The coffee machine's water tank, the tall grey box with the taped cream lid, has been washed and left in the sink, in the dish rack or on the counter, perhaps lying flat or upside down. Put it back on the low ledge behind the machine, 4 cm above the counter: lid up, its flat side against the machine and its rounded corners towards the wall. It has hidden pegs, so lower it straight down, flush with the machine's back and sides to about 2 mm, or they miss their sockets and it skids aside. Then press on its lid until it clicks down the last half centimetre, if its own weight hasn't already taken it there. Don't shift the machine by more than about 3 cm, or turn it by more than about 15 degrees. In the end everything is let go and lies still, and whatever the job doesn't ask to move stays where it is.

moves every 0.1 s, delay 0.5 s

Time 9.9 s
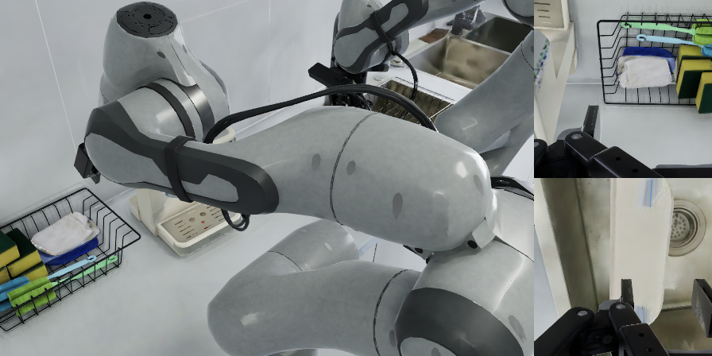C538 R552686549501600501439500579043e615563466 L437634427467588534430501429087e552590329

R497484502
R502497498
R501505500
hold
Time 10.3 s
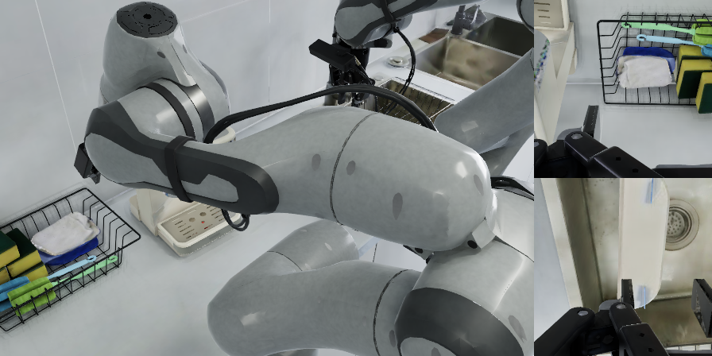C538 R552676548501600500439501579042e619565460 L437634427467588534430501429087e552590329

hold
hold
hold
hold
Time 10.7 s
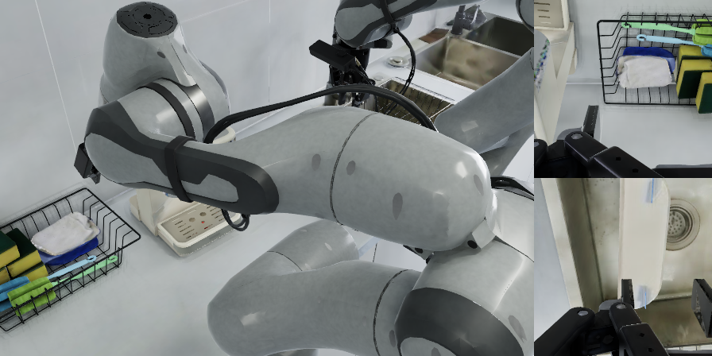C538 R552674548501600500439501579042e619565460 L437634427467588534430501429087e552590329

R501508500501500500506
R501516500501500500506
R501528500501500500519
R501534500500500500513
R501528500500500501511
R501528501501501501517
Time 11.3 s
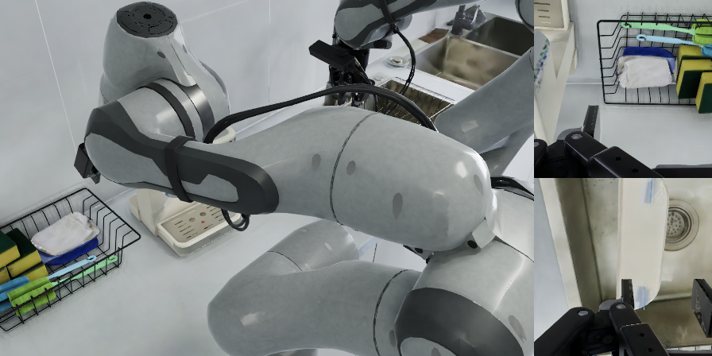C538 R551675549501600500438501579043e618564461 L437634427467588534430501429087e552590329

R501530500501500501515
R501535499500500500515
R500530501500500500505
R500522502
